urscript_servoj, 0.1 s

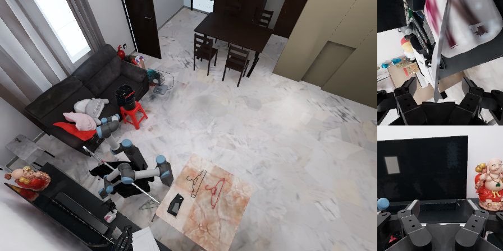R joints -306 -85 125 -45 -33 -172, 153 -621 984, 100 -4 -6, -5 -100 -5, 72. L joints -226 -24 66 -95 -32 337, 720 -3 676, 40 82 -42, -46 -22 -86, 72. Camera 608 923 3115, -47 -23 -85, -44 90 0
servoj([-5.3327, -1.4896, 2.1784, -0.7910, -0.5814, -3.0055]) # right
rq_move(38) # right
servoj([-3.9444, -0.4268, 1.1575, -1.6573, -0.5520, 5.8874]) # left
rq_move(38) # left

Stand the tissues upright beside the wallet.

servoj([-3.9364, -0.4338, 1.1657, -1.6735, -0.5483, 5.8976]) # left
